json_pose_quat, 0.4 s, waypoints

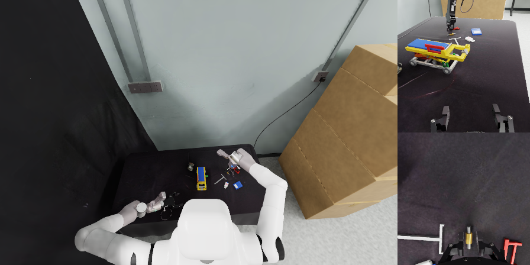R 549 -235 31, 17 12 -98, 61 -79 1, 21. L 341 153 60, 31 -89 -34, -94 -33 1, 70. Camera -58 14 1181, 67 -3 -74, -7 -100 -3
{"right": {"position": [0.549, -0.235, 0.031], "rotation": [0.030, -0.941, -0.322, -0.100], "gripper": 0.021}, "left": {"position": [0.341, 0.153, 0.060], "rotation": [0.334, 0.669, -0.474, 0.465], "gripper": 0.070}}

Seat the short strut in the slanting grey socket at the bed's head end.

{"right": {"position": [0.549, -0.233, 0.013], "rotation": [0.032, -0.941, -0.323, -0.098], "gripper": 0.020}, "left": {"rotation": [0.334, 0.669, -0.474, 0.466], "gripper": 0.071}}
